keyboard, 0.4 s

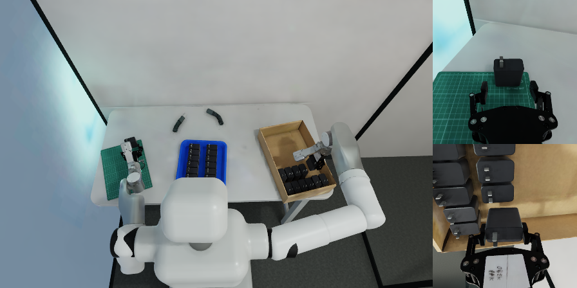R 471 1104 593, 1 99 11, -23 -10 97, 56. L -436 1159 695, -33 31 89, 94 0 34, 69. Camera 1218, 0 85 53, 100 0 0

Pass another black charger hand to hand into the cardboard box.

R> a3 f44 s1 k4 l1 x14 L> a12 f26 w33 x1
